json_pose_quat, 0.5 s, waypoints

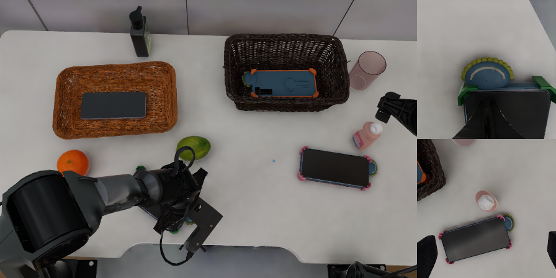R 297 -384 233, 31 -6 -95, -39 -92 -7, 99. L 161 53 30, 0 2 -100, -82 58 2, 0. Camera 3 1 907, 35 0 -94, 2 -100 1
{"right": {"position": [0.297, -0.384, 0.233], "rotation": [0.001, -0.966, 0.202, -0.162], "gripper": 0.099}, "left": {"position": [0.161, 0.053, 0.030], "rotation": [0.002, -0.459, 0.888, 0.010], "gripper": 0.000}}

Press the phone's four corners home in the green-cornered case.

{"right": {"position": [0.296, -0.383, 0.233], "rotation": [0.002, -0.966, 0.201, -0.163], "gripper": 0.100}, "left": {"position": [0.177, 0.103, 0.041], "rotation": [0.001, -0.461, 0.887, 0.007]}}
